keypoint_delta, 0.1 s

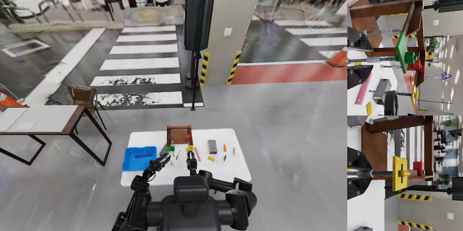R 113 1180 568, -2 27 96, 100 0 2, 13. L -81 1172 539, 69 13 71, 72 0 -69, 23. Camera 1376, -2 76 65, 100 3 0

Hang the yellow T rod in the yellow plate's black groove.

R504500501506500500480500500 L500500500504500497497500503
